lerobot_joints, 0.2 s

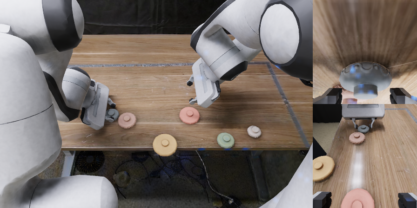R joints 37 15 -25 -138 69 137 -89, 464 -89 139, 0 57 -82, 100 -1 0, 78. L joints 6 32 3 -131 -67 129 24, 454 229 29, 0 -71 -70, 100 -1 0, 58. Camera -98 54 781, 62 -1 -79, -2 -100 0
{"right_j1.pos": 37.4, "right_j2.pos": 14.6, "right_j3.pos": -24.8, "right_j4.pos": -137.8, "right_j5.pos": 68.8, "right_j6.pos": 136.7, "right_j7.pos": -89.3, "right_grip.pos": 100, "left_j1.pos": 6.2, "left_j2.pos": 32.0, "left_j3.pos": 3.3, "left_j4.pos": -131.3, "left_j5.pos": -67.1, "left_j6.pos": 128.5, "left_j7.pos": 24.1, "left_grip.pos": 74}

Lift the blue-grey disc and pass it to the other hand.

{"right_j1.pos": 37.4, "right_j2.pos": 14.6, "right_j3.pos": -24.8, "right_j4.pos": -137.8, "right_j5.pos": 68.8, "right_j6.pos": 136.7, "right_j7.pos": -89.3, "right_grip.pos": 100, "left_j1.pos": 6.2, "left_j2.pos": 31.5, "left_j3.pos": 3.3, "left_j4.pos": -131.7, "left_j5.pos": -67.0, "left_j6.pos": 128.5, "left_j7.pos": 24.0, "left_grip.pos": 74}
